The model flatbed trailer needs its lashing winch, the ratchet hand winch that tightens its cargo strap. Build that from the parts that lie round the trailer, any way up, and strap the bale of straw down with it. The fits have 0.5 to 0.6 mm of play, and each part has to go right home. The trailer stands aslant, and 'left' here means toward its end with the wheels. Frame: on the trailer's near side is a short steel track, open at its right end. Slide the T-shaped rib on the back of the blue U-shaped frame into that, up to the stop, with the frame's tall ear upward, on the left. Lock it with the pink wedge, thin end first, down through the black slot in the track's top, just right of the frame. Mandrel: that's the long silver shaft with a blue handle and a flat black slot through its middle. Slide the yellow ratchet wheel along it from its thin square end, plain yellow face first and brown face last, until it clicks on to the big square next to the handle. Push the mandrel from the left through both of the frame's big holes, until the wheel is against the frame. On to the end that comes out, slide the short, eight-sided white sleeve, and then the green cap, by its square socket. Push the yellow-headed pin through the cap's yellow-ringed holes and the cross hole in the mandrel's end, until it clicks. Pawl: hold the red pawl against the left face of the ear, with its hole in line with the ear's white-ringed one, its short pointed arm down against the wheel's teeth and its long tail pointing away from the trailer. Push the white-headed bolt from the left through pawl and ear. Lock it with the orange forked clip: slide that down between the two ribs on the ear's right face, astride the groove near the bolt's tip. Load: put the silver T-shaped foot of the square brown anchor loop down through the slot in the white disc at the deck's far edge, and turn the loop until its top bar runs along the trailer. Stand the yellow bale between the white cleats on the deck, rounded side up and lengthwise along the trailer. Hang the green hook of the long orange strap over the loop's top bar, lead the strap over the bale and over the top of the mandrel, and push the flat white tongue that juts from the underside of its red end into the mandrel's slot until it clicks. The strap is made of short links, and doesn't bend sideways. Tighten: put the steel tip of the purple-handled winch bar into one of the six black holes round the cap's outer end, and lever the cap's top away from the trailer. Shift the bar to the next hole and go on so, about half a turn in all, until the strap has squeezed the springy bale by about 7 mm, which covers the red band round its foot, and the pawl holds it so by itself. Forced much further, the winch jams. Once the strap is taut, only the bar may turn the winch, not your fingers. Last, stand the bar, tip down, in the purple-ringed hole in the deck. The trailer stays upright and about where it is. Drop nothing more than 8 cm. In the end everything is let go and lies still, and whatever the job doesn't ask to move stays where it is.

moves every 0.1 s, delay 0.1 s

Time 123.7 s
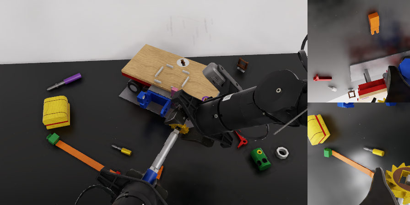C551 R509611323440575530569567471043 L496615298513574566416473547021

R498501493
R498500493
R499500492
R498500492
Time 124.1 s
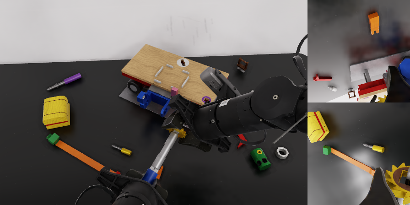C551 R508612321440575530569567471043 L496615298513574566416473547021

R499500493
R499500494 L501499502
R498500493 L503499504
R498500492 L505498506
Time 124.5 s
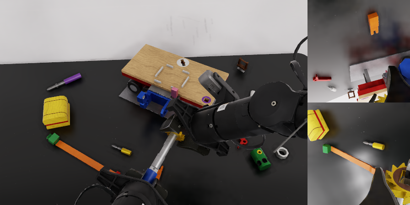C551 R507612319441575530569567471043 L496615299513574566416473547021

R499500494 L506498507
R500500495 L506498506
R500500495 L507499506
R500501495 L507499507
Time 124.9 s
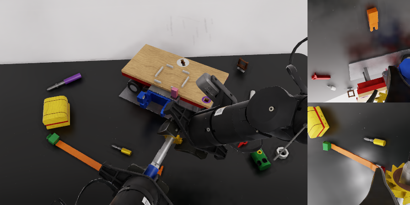C551 R506612318440574530568567471043 L497614301513574566416473547021

R501501496 L507499506
R501501495 L507499507
R501501495 L507499507
R500501495 L507499506
